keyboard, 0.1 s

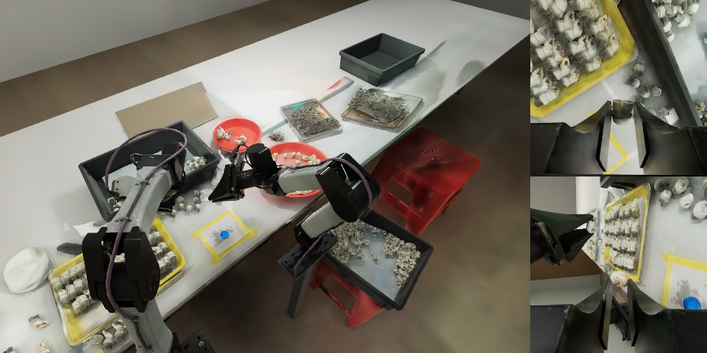R -163 692 512, -96 28 -3, 26 93 27, 17. L -321 679 466, -64 76 13, -13 -27 95, 25. Camera 837, 0 76 65, 100 0 0

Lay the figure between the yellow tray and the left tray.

R> a6 f2 s4 q1 j1 x17 L> x25
